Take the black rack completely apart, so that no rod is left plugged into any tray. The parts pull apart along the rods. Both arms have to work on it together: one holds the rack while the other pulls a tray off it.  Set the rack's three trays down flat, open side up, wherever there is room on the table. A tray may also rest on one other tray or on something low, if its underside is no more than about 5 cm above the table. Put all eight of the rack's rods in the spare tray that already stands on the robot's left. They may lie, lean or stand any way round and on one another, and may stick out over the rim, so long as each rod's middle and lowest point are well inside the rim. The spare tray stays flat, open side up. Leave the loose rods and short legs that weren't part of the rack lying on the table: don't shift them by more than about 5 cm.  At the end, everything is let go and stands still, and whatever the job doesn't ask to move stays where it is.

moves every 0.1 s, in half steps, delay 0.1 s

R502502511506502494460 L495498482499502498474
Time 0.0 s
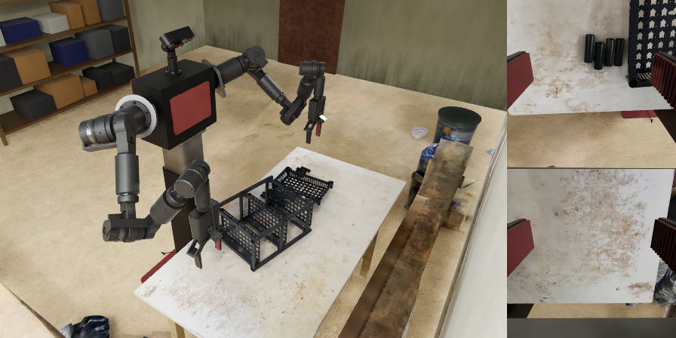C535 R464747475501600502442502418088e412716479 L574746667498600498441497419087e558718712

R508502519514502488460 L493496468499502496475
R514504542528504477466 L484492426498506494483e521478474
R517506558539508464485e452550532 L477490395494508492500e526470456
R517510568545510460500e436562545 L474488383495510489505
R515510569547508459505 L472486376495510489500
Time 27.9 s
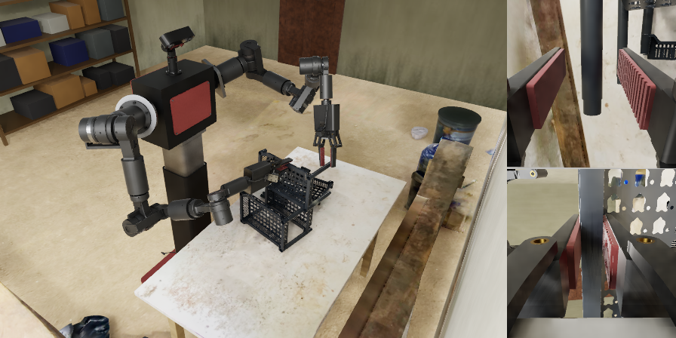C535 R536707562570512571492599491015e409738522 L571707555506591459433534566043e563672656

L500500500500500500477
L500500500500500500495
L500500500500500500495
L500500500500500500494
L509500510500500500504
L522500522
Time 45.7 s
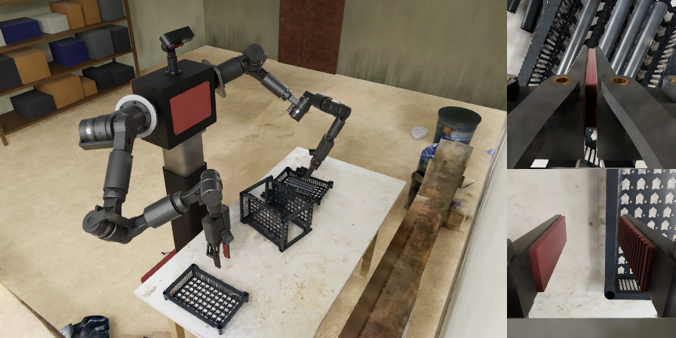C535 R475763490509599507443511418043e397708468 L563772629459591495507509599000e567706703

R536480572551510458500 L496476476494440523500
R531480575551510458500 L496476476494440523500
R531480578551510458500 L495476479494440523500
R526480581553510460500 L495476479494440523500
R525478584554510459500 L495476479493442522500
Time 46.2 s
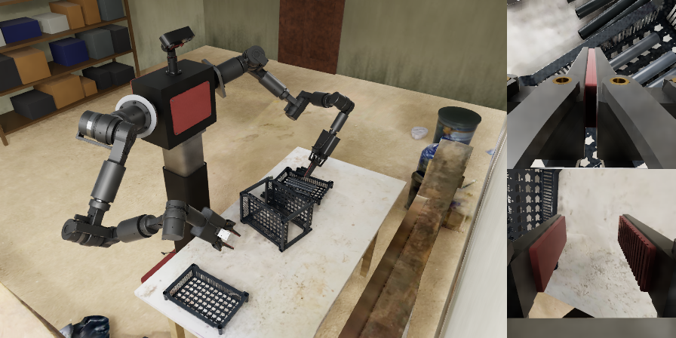C535 R484757508543580542452560435043e377724480 L562766622452582468456508589000e564711715

R525476584554510459500e453570645 L497478481492446520500
R527476583555510460500e470560653 L497480481493448519500e445540551
R529476579554510461500 L497488488496464515500e456532532
R529478575550508464500 L496494493496480508500
R545492574535506477500 L498498497499490503500
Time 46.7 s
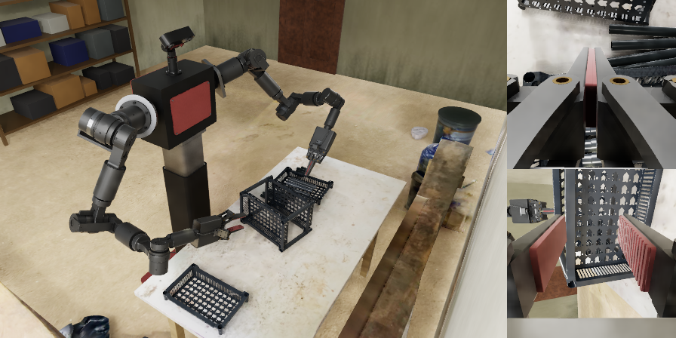C535 R492751531569528566483596477043e367740516 L562761617459571443418500558000e553720729

R559504574523504487500
R552504556510502493500
R536506539
R517502518
R505500504
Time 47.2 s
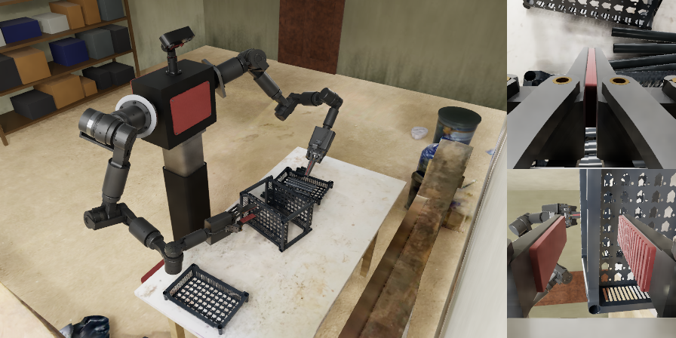C535 R502751544573512567492599492043e372743531 L562761617460571441417499555000e551721730

hold
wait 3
R513502513
R528506524
R544508540
R554508548
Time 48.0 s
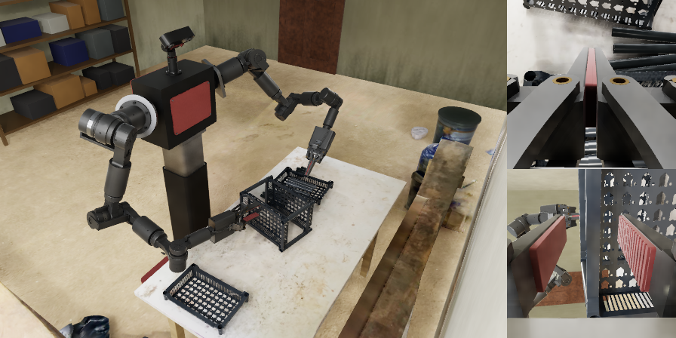C535 R507752547573512567492599492043e375743532 L562761617460571441417499555000e551721730

R545506542e521500495
R533504531e512500485
R514504514
R503500505
hold
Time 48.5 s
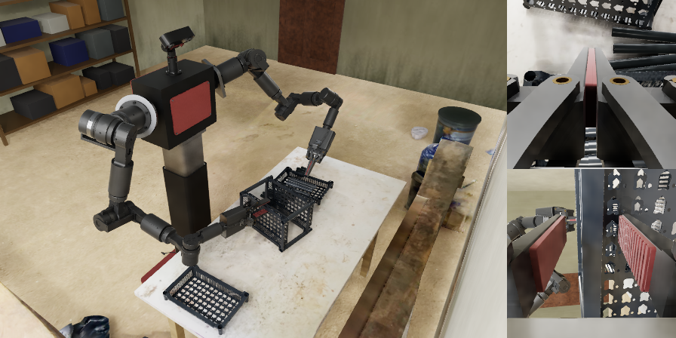C535 R515754555573512567492599492043e379743533 L562761617460571441417499555000e551721730

hold
R501500502500498500460
R501500502500498500460
R500500500500500500467
R500500500500500500486
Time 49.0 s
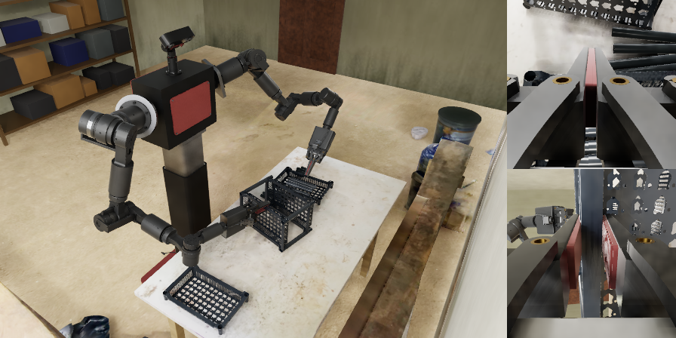C535 R515754555573512568491599492014e379743532 L562761617460571441417499555000e551721730

R500500500500500500486
R500500500500500500486
R502486499497500502490
R503470501493500504490
R514452500480496516490
R525442498466494525490
R534438497455492526490
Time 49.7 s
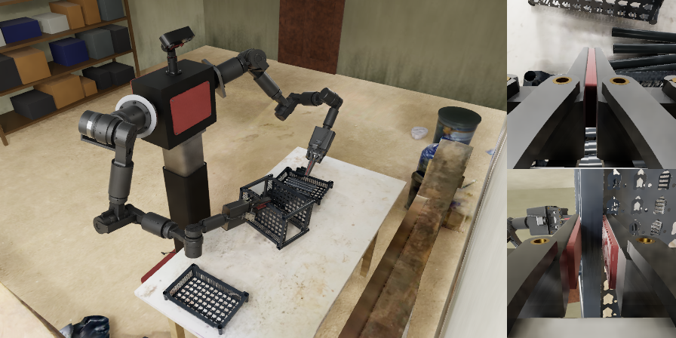C535 R517748555570525567480597484015e384742525 L562761617460571441417499555000e551721730

R535442495452490530490
R532450500452490530490
R527456504452490530490
R519468511454490531490
R516474516455490530490
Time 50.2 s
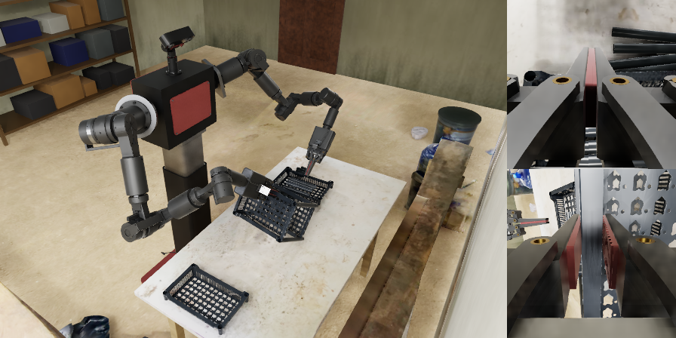C535 R523738555550568553455573448015e416728504 L562761617460571441417499555000e551721730

R512488518456492532490 L488502482
R512498521456492532490 L478506464
R512510521457490533490 L454514428
R512518521456492535490 L435518397
R514528517456492535490 L422520381
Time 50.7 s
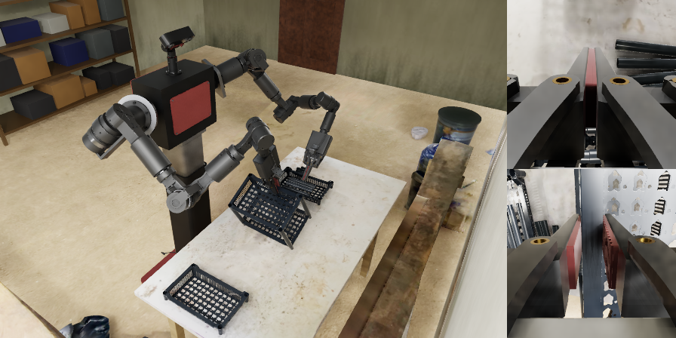C535 R524738559525593527444537426015e447704507 L558762610461571441416499554000e551722726

R516534516457492533490 L423520378
R513536513464494532490 L423524378
R512534511469496526490 L421528379
R506530508481498515490 L423542386e459518410
R500526507492500506490 L426552391e453516416
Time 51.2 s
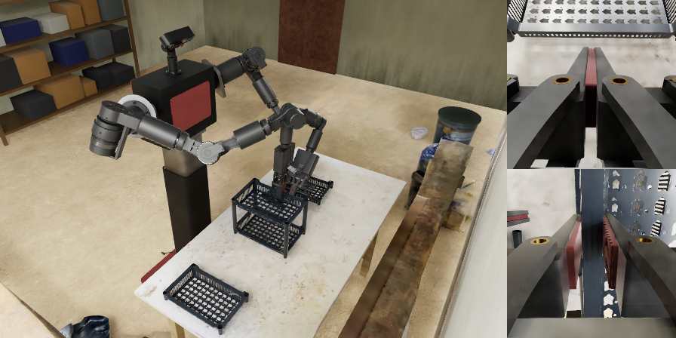C535 R528749562495600493445491417015e464678533 L537770576461571441416499555000e545727702

R499516503 L440550418
R500504500 L455542441
L478534471
L493528490
L497516499
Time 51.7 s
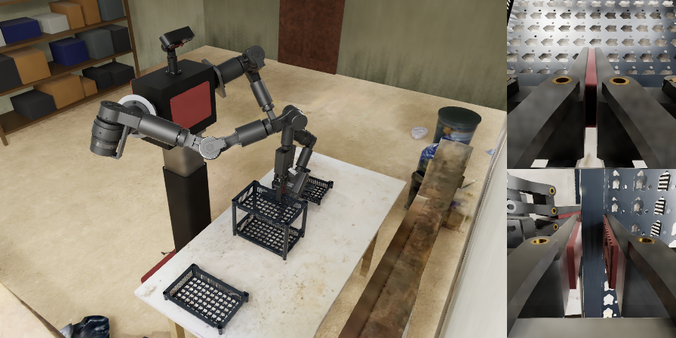C535 R528751562493599490445488417015e464676537 L526780561461571441417499555000e538730689

L498506501
hold
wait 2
R500488500
R500478500
R503464501
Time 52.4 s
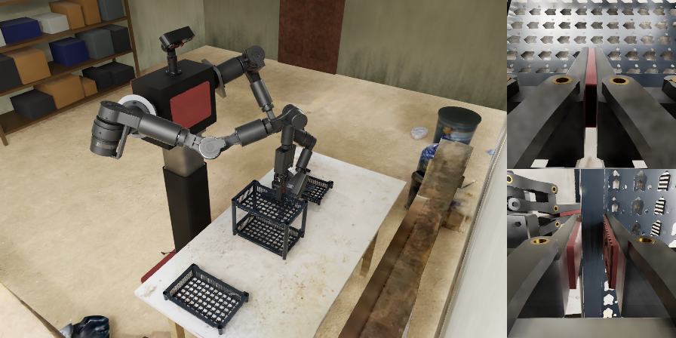C535 R528751562493599490445488417015e464676537 L526781560461570441417500555000e538730689

R502456499
R500454500
R500456500
R500474500
R502492499
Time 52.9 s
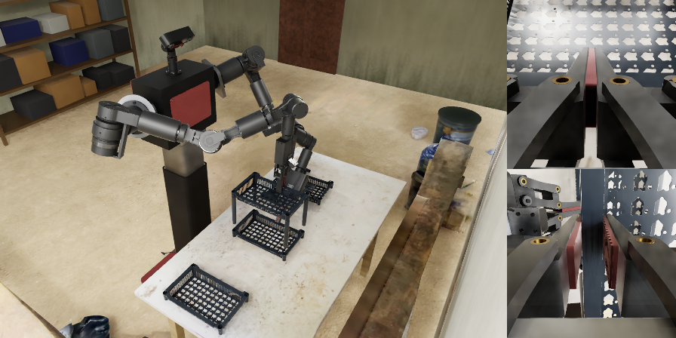C535 R528740562494599490445488418015e465670537 L526781560461570441417500555000e538730689

hold
hold
hold
hold
L507484510
L515468522
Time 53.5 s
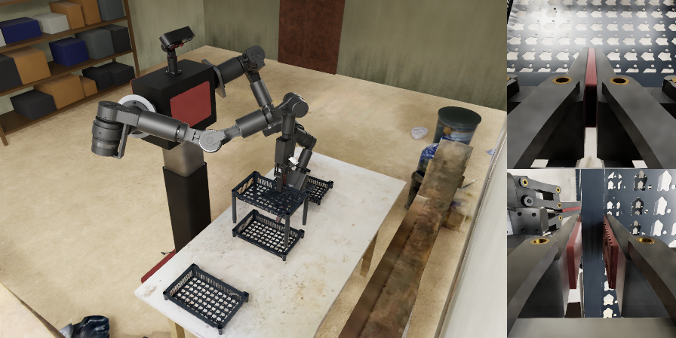C535 R528740562494599490445488417015e465670537 L526781560461570441417500555000e538730689

L530444555502502496540
L541428583509504492540
R499488503508500494490 L549422597514506488540
R499478503515500487490 L549420602514508486520
R499458503533504473490 L549416602514508486505
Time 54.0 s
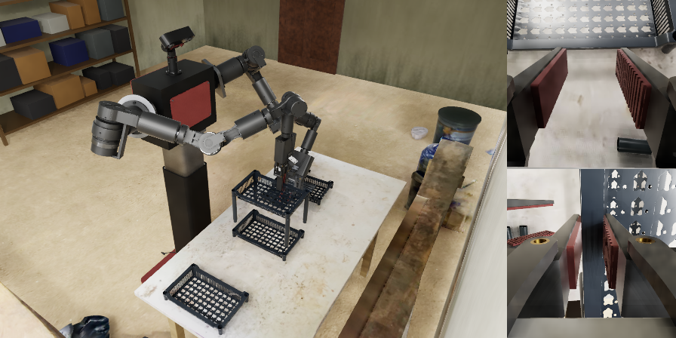C535 R528738563497600494445493417015e464674533 L534766579463577448419500558042e547725696

R498442504546506464490 L546416601514508486500
R497448499550506459490 L529406594516508484500
R497462499550506457490 L513396588518508483500
R497478502550506457490 L486386569519512482500
R497488502551508458490 L468380556520512479500
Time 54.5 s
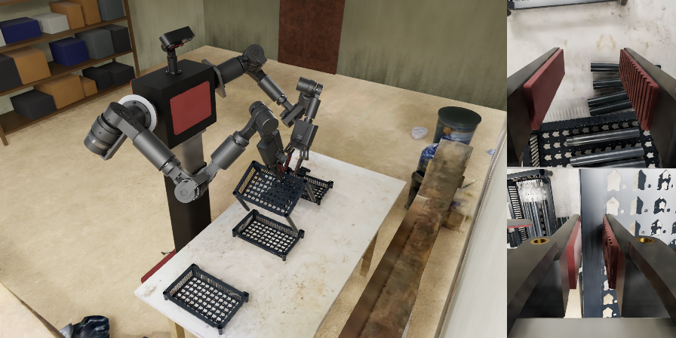C535 R528725565530590533447544427015e450700511 L540743604470588464423499564045e561713696

R495502503554508459490 L453382541518512481500
R494512502554508459490 L447388533517512482500
R492524503554508461490 L445424501510510486500
R493528504554508461490 L442458471506508491500e476460410
R493528504551508465490 L452486467503504498500e472484437
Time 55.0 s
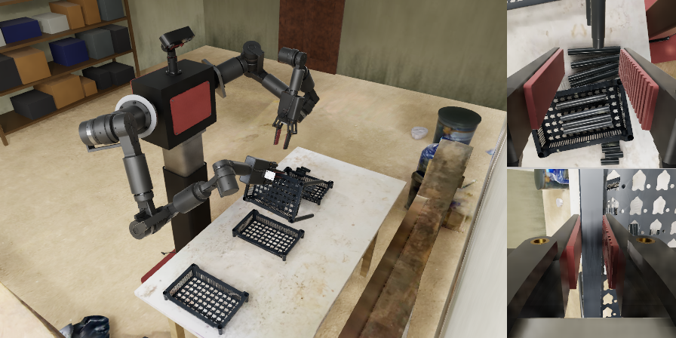C535 R529726567560548564473588460015e415732511 L528719611481596480428500569045e566694674

R493526504552508470490 L463498470
R497516502540508480490 L482502483
R498512501527506489490 L494500494
R498502501511502495490
Re495500496
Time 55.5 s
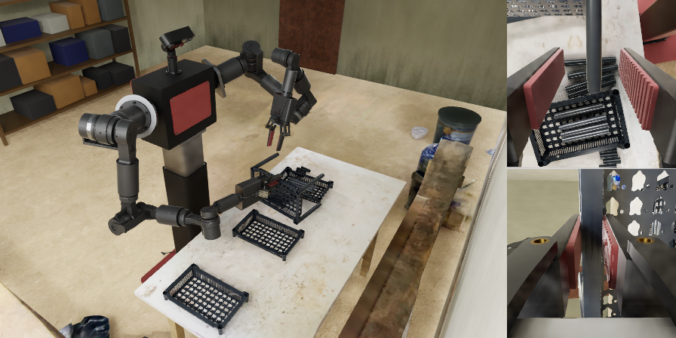C535 R528730568570512571492599490015e392742529 L522718607481596481429499570045e562693666

hold
hold
hold
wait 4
L496514498
L494526494
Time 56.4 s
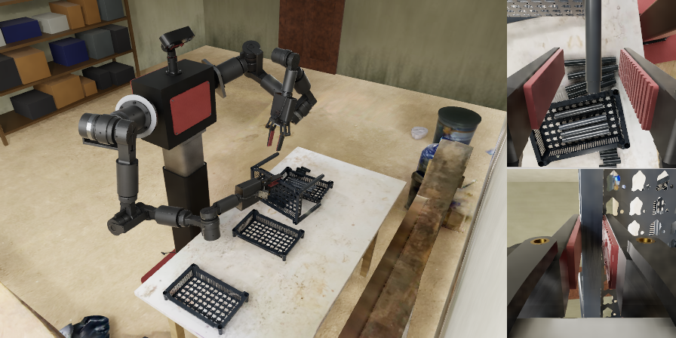C535 R527730568570512571492599491015e391742528 L522718606481596481429500570045e562693666

L491544494
L487554492501500497500
L488546493
L492532496
L496516498501500502466
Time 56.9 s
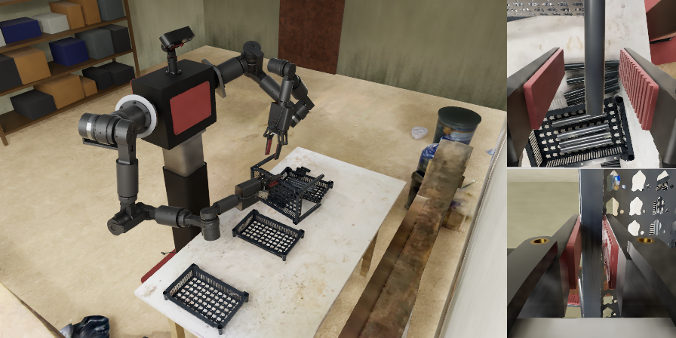C535 R527730568570512571492599491015e391742528 L520728604482597481429501570045e560699669

L500506500500500500466
L500500500500500500476
L500500500500500500495
L500500500500500500495
L500500500500500500494
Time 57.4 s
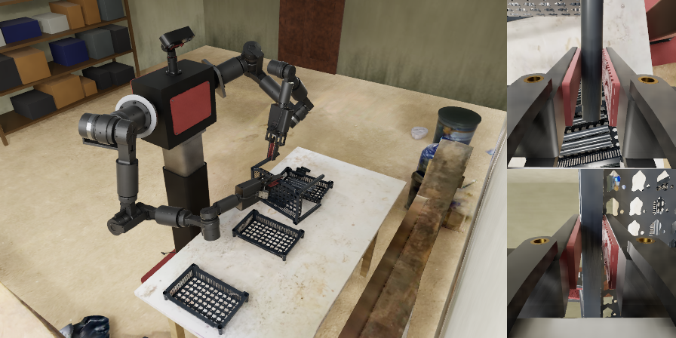C535 R528730568570512570492599491015e391742528 L520730604482597481429500570017e560700670

L511500509500500500504
L521500520
L533500535
L542500544
L562506560500504500500
L579510575500508500500
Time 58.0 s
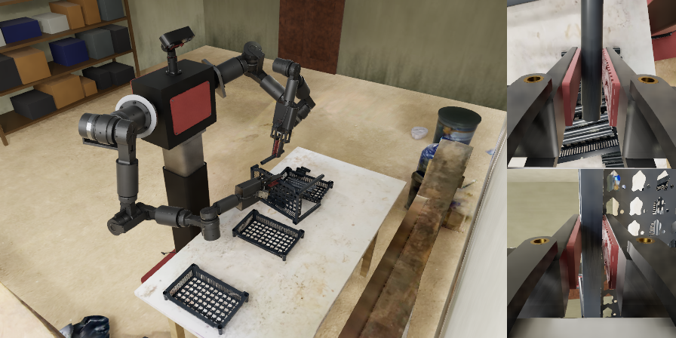C535 R527730568570512571492599491015e391742528 L527730612482596481430501571017e563701677

L572530557500524500500e514520570
L558550536500542500500e502520549
L545564520503552501500
L542568515503556501500
L541570511503558501500
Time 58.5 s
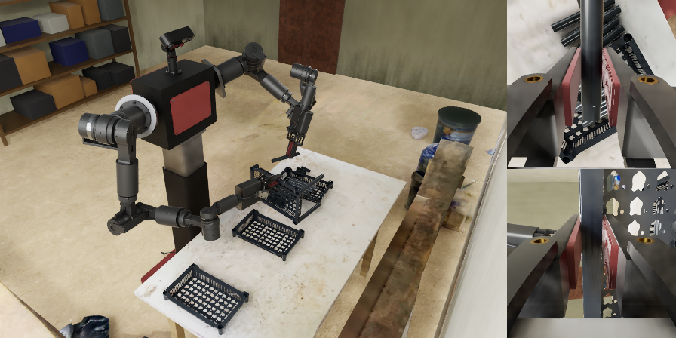C535 R527730568570512571492599491015e391742528 L541738622477597487456502590017e566705691

L541570511503558501500
L541570511503558501500
L542570513503560501500
L542570513503558501500
L543570510502558499500
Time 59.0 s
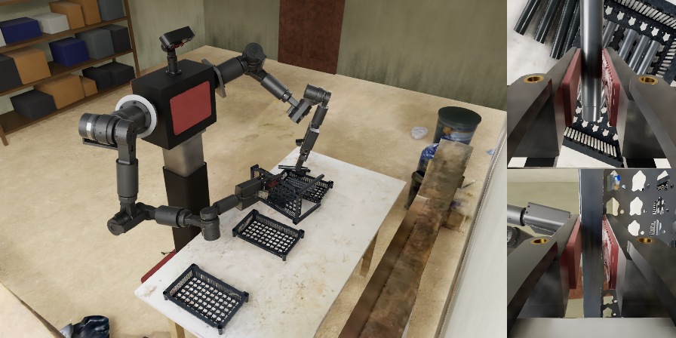C535 R527730568570512571492599491015e391742528 L553758625474596503519502598017e567705692

L534570508502548499500
L529570507502538499500
L515578504503522501500
L505586504
L499566503
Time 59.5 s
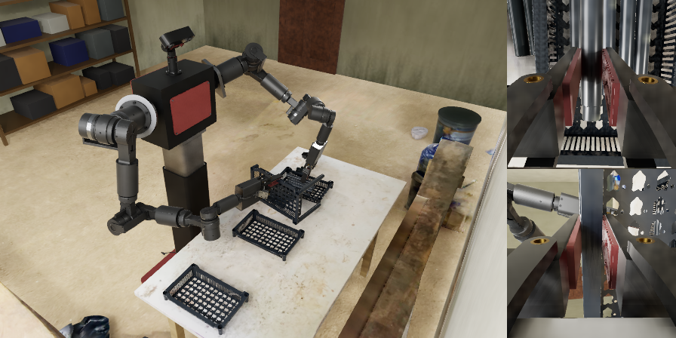C535 R527730568570512571492599491015e391742528 L560775626478597512552501586017e566704690

L499544503
L498520501
L498506501
hold
hold
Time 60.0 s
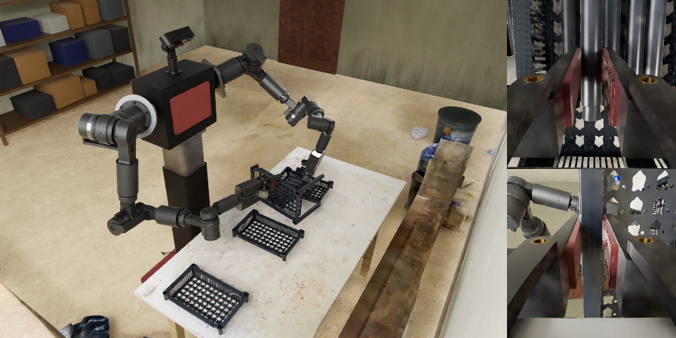C535 R527730568570512571492599491015e391742528 L560785626477597513551501586017e564707691

L500500500500500500514
L500500500500500500510
L500500500500500500508
hold
hold
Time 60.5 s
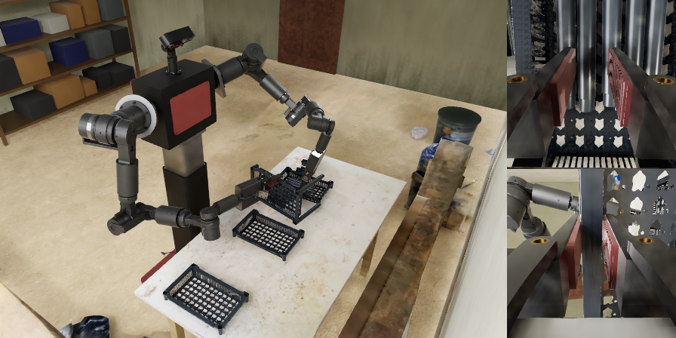C535 R527730568570512571492599491015e391742528 L560785626477597513551501586026e564707691

hold
L500480500
L500460500
L503422493497496499517
L505392487496490498517
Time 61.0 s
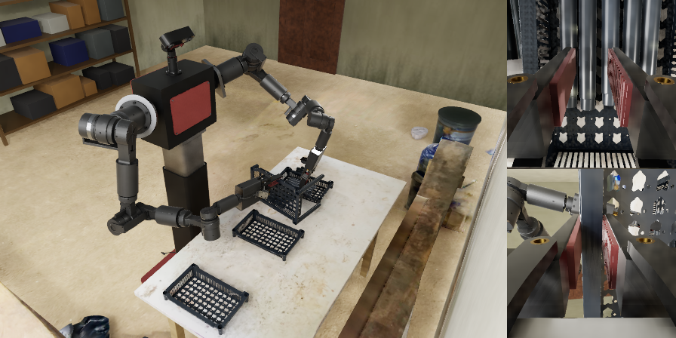C535 R527730568570512571492599491015e391742528 L560779626477596513551501586028e565706691

L514396457489470498513
L521414431484452498500
L525418418482442498500
L525416416481438496500
L527414414479438497500
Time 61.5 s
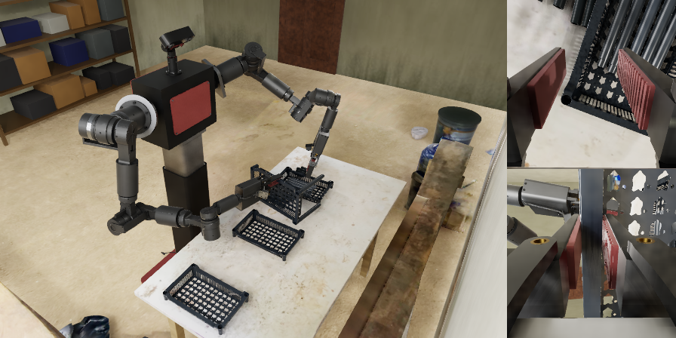C535 R527730568570512571492599491015e391742528 L564756613477597494514509599042e568700688

L526416413479440497500
L526414413481440496500
L525414416481438496500
L525416416481440496500
L523418417481442496500
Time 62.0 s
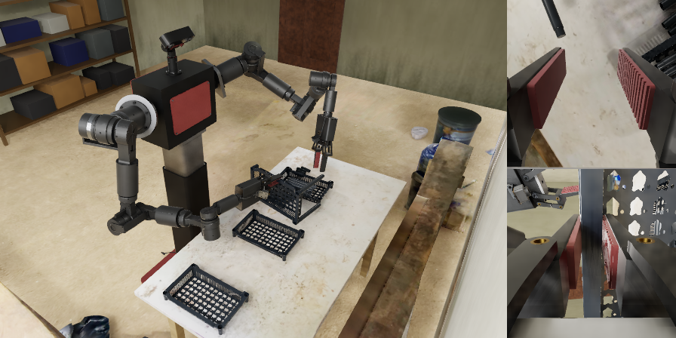C535 R527730568570512571492599491015e391742528 L571734591492595468456525586042e569696682

L501444412485456496500
L482470409489468495500
L460506411493484497500
L444528417
L454530442
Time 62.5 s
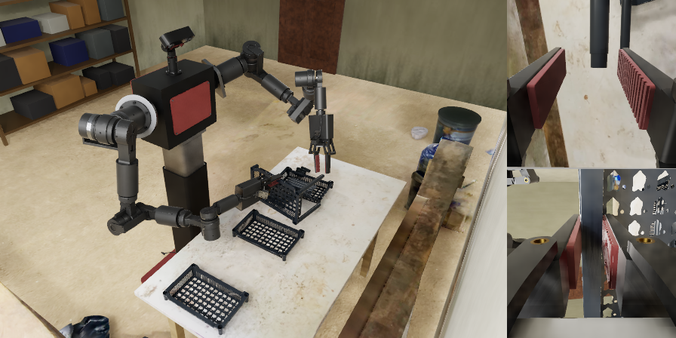C535 R527730568570512571492599491015e391742528 L568726569506590458433535565042e564693670

L469520461
L488508482
L497502495
Le493504493
hold
